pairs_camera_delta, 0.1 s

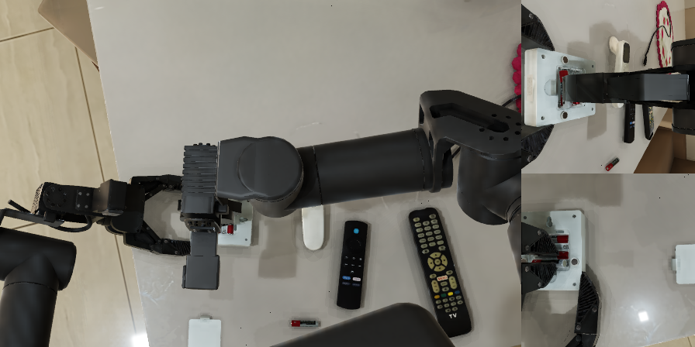R -80 71 1041, 0 23 97, -100 -5 2, 9. L -93 76 1069, 90 14 40, -5 97 -22, 82. Camera 1074, 0 -22 -98

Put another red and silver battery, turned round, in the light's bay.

R: position x=+0 y=-2 z=+2 rotation rx=+0.5 ry=+0.0 rz=-0.1 grip=-9 | L: position x=+0 y=+0 z=+0 rotation rx=+0.0 ry=+0.0 rz=+0.1 grip=-41
